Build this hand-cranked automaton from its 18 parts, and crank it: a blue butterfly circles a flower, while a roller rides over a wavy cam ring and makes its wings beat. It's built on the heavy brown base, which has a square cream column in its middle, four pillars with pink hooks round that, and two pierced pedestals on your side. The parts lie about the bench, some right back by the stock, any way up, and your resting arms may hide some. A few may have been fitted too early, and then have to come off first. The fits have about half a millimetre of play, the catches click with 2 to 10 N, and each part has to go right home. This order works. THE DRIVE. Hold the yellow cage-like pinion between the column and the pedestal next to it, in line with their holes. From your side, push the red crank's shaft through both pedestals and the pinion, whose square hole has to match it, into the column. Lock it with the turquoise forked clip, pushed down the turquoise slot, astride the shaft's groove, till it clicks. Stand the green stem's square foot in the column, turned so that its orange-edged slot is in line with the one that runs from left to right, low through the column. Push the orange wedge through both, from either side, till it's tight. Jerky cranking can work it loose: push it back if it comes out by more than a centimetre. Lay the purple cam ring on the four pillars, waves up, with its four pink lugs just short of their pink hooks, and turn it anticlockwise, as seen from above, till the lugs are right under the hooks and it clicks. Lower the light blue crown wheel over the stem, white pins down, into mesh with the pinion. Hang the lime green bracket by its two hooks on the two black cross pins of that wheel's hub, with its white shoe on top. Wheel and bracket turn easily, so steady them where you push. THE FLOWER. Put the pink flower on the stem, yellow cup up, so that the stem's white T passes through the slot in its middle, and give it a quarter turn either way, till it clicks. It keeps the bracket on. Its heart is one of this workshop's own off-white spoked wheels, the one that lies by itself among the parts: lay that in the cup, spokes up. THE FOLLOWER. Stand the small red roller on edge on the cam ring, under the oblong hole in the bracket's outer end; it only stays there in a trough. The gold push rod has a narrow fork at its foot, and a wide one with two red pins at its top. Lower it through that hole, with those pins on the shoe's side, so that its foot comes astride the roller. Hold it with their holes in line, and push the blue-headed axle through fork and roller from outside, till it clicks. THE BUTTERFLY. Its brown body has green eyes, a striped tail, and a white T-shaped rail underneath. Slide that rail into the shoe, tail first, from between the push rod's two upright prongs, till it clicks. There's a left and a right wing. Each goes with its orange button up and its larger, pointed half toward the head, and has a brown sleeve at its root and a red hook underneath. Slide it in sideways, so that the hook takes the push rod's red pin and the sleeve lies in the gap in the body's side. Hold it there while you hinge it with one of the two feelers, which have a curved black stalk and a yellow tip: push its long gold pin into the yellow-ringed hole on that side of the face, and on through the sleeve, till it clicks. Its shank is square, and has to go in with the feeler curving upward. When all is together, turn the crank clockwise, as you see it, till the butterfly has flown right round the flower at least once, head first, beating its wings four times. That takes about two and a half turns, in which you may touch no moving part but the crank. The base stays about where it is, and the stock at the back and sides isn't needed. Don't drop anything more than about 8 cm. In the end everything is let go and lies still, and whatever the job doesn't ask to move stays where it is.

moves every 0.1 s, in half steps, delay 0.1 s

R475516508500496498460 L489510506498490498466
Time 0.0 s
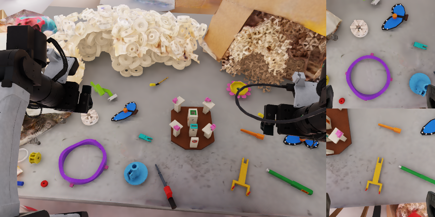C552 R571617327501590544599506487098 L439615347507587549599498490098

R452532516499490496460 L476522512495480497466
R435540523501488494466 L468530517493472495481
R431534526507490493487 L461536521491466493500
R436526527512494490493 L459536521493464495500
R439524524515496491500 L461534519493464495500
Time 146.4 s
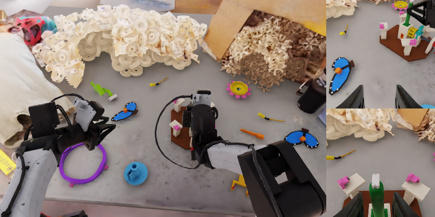C552 R526654379500528596600502500031 L460642350568539561567498426034

R500496478
R501492455
R505488430496502503500
R508484414494504503500
R531500440484512513500
R553524467471520521500
R567548489462526527506
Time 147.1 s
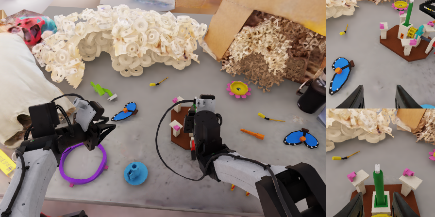C552 R527648370500529596600507498031 L460642350568539561567498426034

R570554496457526532506
R562544498461526535500
R554544495462524537500
R551546491460526537500
R551550487460526537500
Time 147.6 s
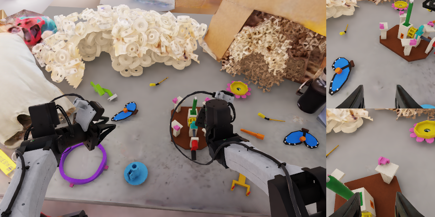C552 R541652373509547588594525478036 L460642350568539561567498426034

R552554485457528536500
R551560479457530536500
R551558477457530536500
R548554474459532535500
R548548472462534537500
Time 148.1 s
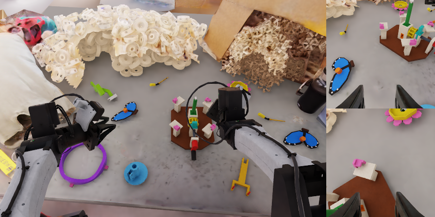C552 R552655374513563577581538455036 L460642350568539561567498426034

R546546470462534537500
R545544468462534537500
R545544466461536535500
R544544462463536535500
R542542461463538535500
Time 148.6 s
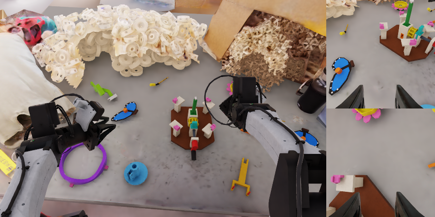C552 R563657375514576564560545434036 L460642350568539561567498426034

R542540459463538535500
R540538459463538535500
R537536455463540535500
R535536454463540535500
R534536452463540535500
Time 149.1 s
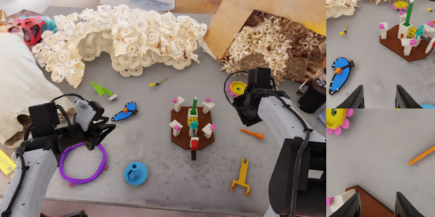C552 R573659373512586550533544417036 L460642350568539561567498426034

R534536450463542535500
R534534448463542535500
R532534448463542535500
R528532449463542535500
R526534447463542533500
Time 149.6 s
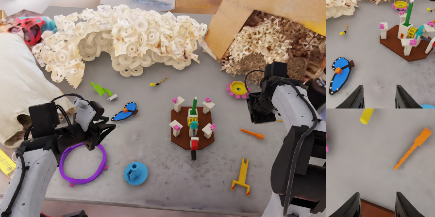C552 R583661371507593537503537407037 L460642350568539561567498426034

R525534445463544533500
R525534443463544533500
R521532446465540532500
R518530448466538530500
R512532449466534528500
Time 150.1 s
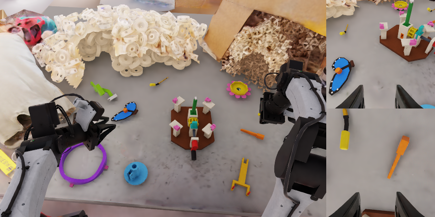C552 R592664368500597526475525407037 L460642350568539561567498426034

R508532452468532528500
R510540454468532528500
R509544454468530526500
R505542457471524523500
R493540459475516518500
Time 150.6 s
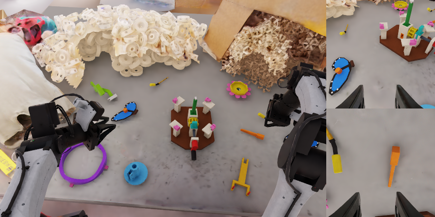C552 R598669367493598519456514411037 L460642350568539561567498426034

R484536462478510514500
R480534467482506511500
R481538469482504511500
R480544465482502511500
R480546467481502509500
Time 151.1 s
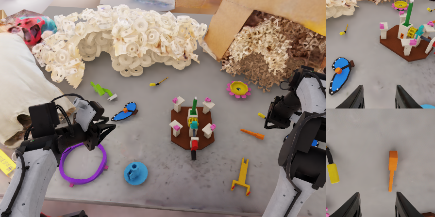C552 R598671366492598518453512413037 L460642350568539561567498426034

R480546467481502509500
R482538466481502509500
R482534466481502509500
R482532465481502509500
R482530465481500509500
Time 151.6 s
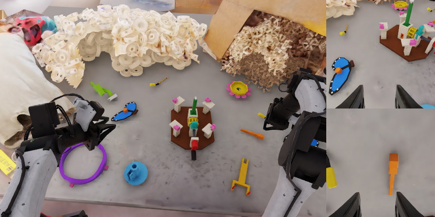C552 R598673366492598518452512413037 L460642350568539561567498426034

R482530465481500509500
R482530465481500509500
R483526468483500509500
R486518474487500506500
R491506483492500503500
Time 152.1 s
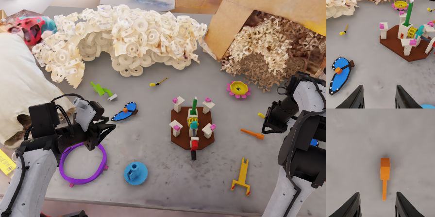C552 R596677363489599512452505412037 L460642350568539561567498426034

R497498492
R498496498
R500496502
R500496502
R501496504
